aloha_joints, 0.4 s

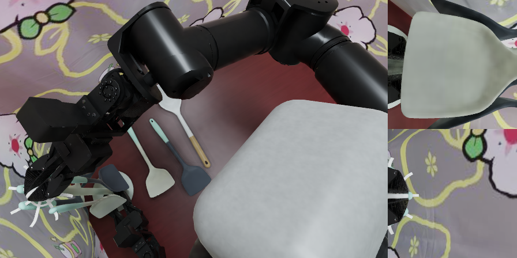R joints -77 -12 68 -110 -76 43 6, 303 303 426, -8 93 -37, 100 9 1, 6. L joints 44 24 -12 -104 18 -24 27, 295 297 40, 94 17 -29, 17 -98 0, 18. Camera 156 59 873, 20 -13 -97, -54 -84 0
[0.770, 0.420, -0.218, -1.816, 0.312, -0.416, 0.471, 0.20, -1.339, -0.207, 1.187, -1.912, -1.321, 0.749, 0.104, 0.07]

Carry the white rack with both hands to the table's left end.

[0.769, 0.420, -0.218, -1.812, 0.311, -0.416, 0.470, 0.49, -1.337, -0.207, 1.184, -1.912, -1.327, 0.759, 0.097, 0.39]
